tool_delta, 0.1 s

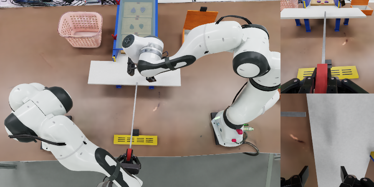R 69 1067 549, 38 92 -1, 4 0 100, 66. L -68 1081 114, 9 58 81, 100 -3 -9, 21. Camera 1267, -1 93 38, 100 1 0

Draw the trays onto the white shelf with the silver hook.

R500500500500500500499 L483500488507502499479
